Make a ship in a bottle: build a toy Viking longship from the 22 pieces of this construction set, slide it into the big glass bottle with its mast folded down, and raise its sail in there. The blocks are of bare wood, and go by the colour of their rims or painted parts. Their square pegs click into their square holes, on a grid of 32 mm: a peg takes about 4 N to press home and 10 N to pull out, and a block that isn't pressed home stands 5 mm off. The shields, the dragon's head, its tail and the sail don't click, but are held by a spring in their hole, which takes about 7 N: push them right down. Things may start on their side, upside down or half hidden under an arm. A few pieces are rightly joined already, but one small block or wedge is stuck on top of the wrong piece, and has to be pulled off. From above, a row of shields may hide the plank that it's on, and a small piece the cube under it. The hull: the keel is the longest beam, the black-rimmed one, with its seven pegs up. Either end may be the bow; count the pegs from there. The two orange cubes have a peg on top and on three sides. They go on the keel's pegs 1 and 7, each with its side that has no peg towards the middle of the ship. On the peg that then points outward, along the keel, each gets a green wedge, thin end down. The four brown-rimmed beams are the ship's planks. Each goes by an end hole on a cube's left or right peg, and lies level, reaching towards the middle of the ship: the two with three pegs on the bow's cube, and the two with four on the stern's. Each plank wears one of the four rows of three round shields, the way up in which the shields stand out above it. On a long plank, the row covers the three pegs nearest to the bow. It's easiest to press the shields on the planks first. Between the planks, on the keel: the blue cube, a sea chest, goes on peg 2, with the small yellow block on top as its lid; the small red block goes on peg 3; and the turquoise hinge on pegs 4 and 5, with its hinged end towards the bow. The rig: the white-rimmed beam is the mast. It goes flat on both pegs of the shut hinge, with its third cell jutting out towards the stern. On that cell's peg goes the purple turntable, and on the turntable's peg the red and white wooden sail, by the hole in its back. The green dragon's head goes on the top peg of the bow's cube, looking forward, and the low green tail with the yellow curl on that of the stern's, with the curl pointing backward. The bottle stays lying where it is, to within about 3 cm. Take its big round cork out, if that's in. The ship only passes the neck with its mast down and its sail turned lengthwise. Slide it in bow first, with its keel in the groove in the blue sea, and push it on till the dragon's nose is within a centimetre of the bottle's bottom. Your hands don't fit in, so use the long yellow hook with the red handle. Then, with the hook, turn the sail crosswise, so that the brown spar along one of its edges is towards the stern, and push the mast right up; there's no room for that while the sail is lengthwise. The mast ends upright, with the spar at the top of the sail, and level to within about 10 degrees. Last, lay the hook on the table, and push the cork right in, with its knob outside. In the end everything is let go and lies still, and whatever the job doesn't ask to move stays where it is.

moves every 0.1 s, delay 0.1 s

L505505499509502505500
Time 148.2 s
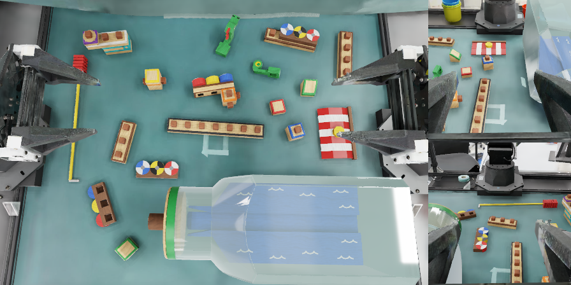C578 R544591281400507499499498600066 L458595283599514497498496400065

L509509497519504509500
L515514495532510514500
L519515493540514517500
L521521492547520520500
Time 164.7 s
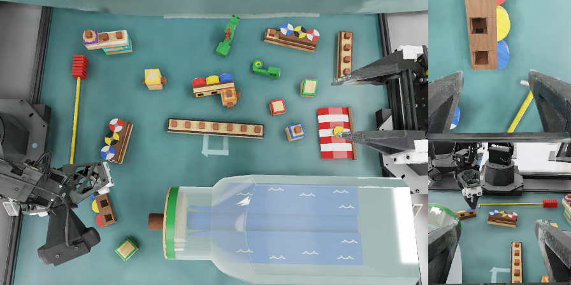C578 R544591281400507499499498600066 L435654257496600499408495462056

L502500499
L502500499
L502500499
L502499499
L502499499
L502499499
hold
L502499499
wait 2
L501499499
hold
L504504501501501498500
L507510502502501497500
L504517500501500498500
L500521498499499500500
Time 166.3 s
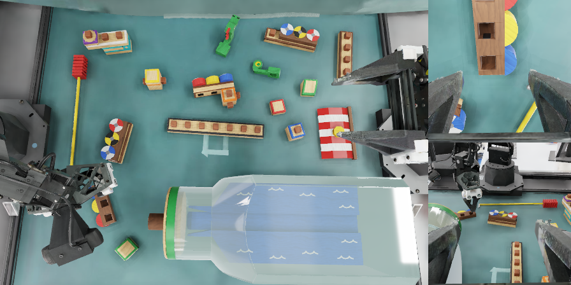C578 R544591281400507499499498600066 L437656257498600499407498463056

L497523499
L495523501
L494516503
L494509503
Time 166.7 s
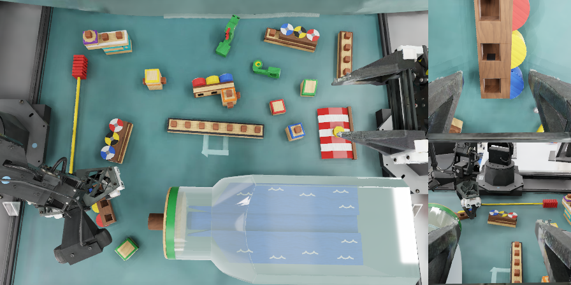C578 R544591281400507499499498600066 L438663256499600498408498462056

L493505504
L493503504
L493503504
L494503503
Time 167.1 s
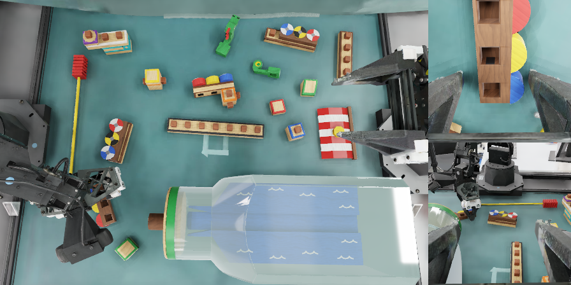C578 R544591281400507499499498600066 L438664256499600498408498462056

L496502502
L497501502
L498500501500500500460
L500500500500500500460
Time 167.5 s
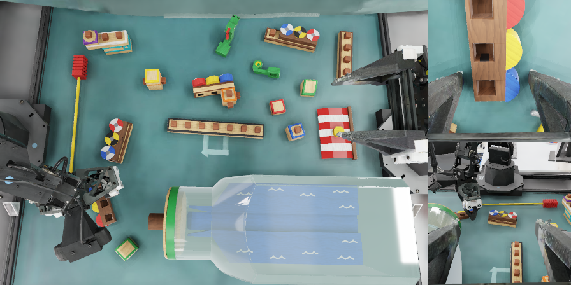C578 R544591281400507499499498600066 L436664257498600498408497462049

L501500500500500499460
L501500500500500499465
L500500500500500500465
L500499500500500500465
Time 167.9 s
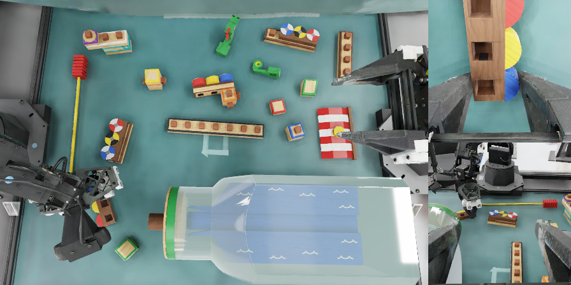C578 R544591281400507499499498600066 L436664257498600498407498462037

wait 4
R493498502503500501500 L502488500
R487495504506501503500 L503476501
R477492507510501505500 L517467512504492493490
R471489509513501507500 L534462522508485486490
R465490510516500508495 L551463535511476477490
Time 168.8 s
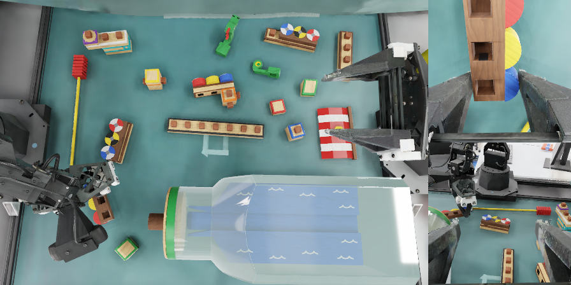C578 R539591283400504500500489599066 L438657259501600502410502457037

R461492509517500509495 L562464544512472471490
R459497508518498509495 L567462546510472467490
R460499507517497510500 L568458546507474464490
R463505507515496510500 L567451542504476462490
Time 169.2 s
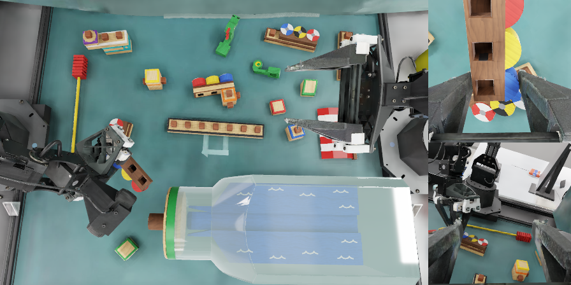C578 R525591286400496499500468595060 L457646274529593520436535431037

R465508506514495510500 L565446541502478461490
R469514505513494510495 L557446534500483463490
R472516505512493510495 L549448529498487466490
R476521505510493510500 L539454520498492472490
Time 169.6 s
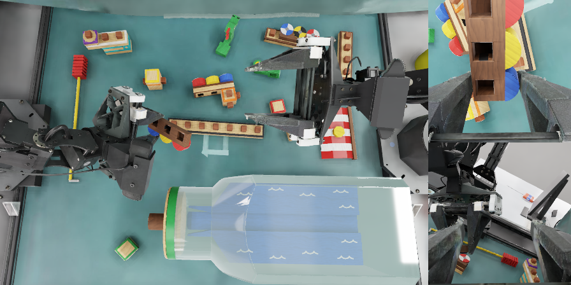C578 R513597288401487491498452588057 L476631287558574534478554419037

R480523505508493510500 L532460515498495477490
R485526504506492511500 L521472509499498486490
R490528506505493511500 L512481504500499493490
R496530508503493511500 L507487502500500496490
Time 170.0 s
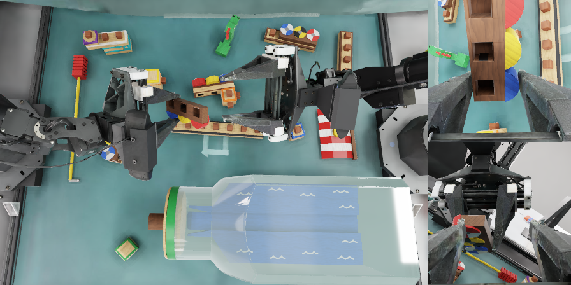C578 R506608290404479481496443582055 L484622292570561536495555417037

R500531508501493512500 L506488501500500496490
R505528507499494511500 L506490501500499497490
R507524507498495510500 L506490502500499497490
R504514504499497508500 L504492501
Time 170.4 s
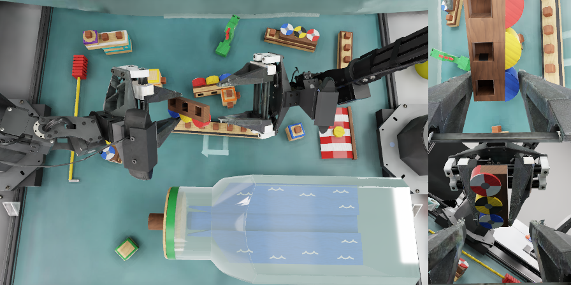C578 R506621293409468473497442581055 L485621292571560536496555417037

R500507501499497507500 L502496501
R495495498500498505500 L502496501
R493486496500499504500 L501498501
R492483494501499503500
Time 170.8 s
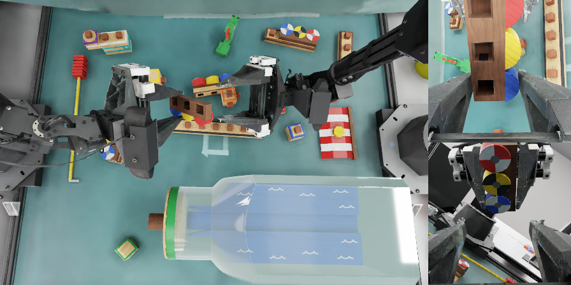C578 R505625295412462472499443582055 L486620292572559536497555417037

R492481492501499503500
R495482494500499503500
R498482494500499503500
R500484496
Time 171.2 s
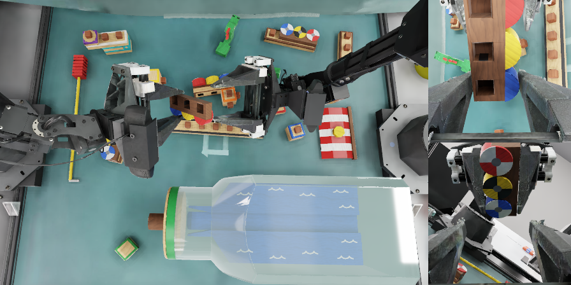C578 R503624294412462472499442582055 L486619292572559536497555417037

R501485496500499503500
R501486496
R501485496500499503500
R501489496
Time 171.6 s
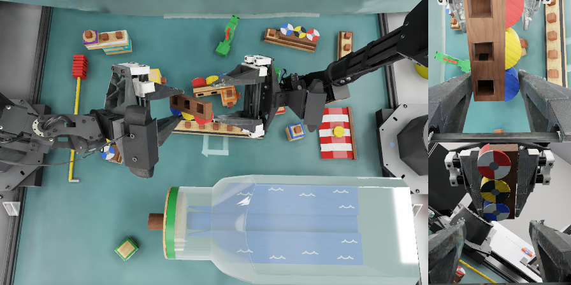C578 R503622294412461472500442582055 L486619292572559536497555417037

R501493498
R501497499
hold
hold
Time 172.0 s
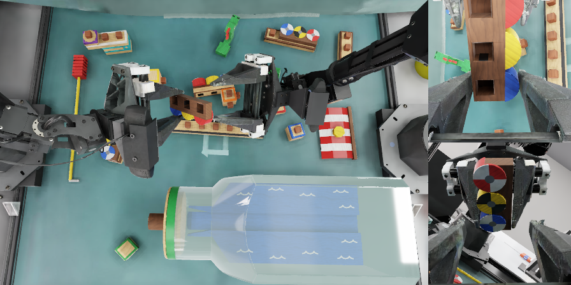C578 R503620293413459471500442581055 L486619292572559536497555417037

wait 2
R495499497
R490497493
R482493490
R476488490
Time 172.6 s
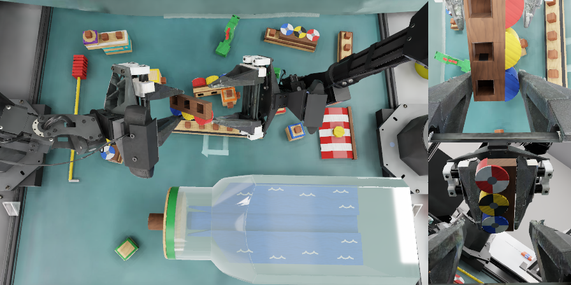C578 R501620292413460472500443582055 L486619292572559536497555417037

R475487493
R477488494
R485491497
R491493499
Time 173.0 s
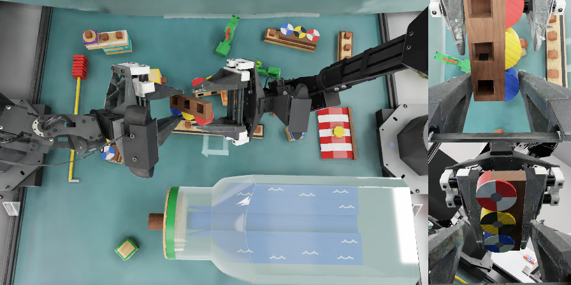C578 R494617289413460471499443582055 L486619292572559536497555417037

R496495501
R497495502
R497496501
R497496501
